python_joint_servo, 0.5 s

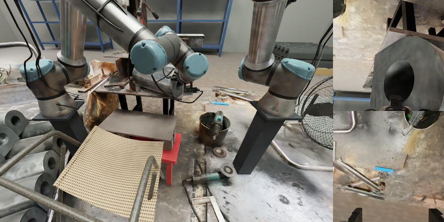R joints 46 -126 110 -96 -71 -41, 379 -607 416, 48 0 -88, 0 100 0, 88. L joints -22 -57 92 -86 -37 -135, 120 -78 116, 88 5 -47, -6 100 -2, 0. Camera -560 -1 379, 82 0 -57, 0 -100 0
right.servo_j([0.798, -2.197, 1.925, -1.673, -1.233, -0.712])
right.gripper.move(0.088)
left.servo_j([-0.387, -1.001, 1.601, -1.505, -0.649, -2.364])
left.gripper.move(0.000)

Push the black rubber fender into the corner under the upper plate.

left.servo_j([-0.386, -1.001, 1.598, -1.496, -0.651, -2.366])
